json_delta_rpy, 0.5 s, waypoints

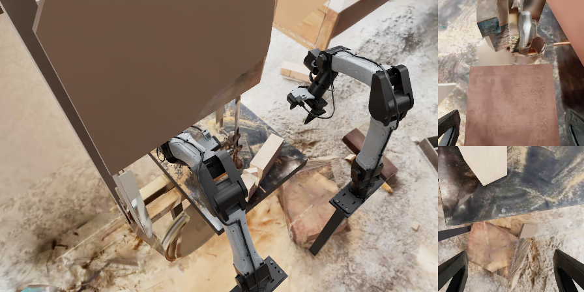R 314 -266 121, 9 43 -90, 99 -15 2, 79. L 393 105 72, -4 -61 -79, -100 7 -1, 97. Camera -105 465 1015, 45 -37 -81, -64 -77 0

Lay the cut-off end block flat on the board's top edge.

{"right": {"grip": 0.82}, "left": {"position": {"x": -5.0, "y": 0.0, "z": -33.0}, "rotation": {"roll": 0.1, "pitch": 0.9, "yaw": 0.3}, "grip": 1.00}}
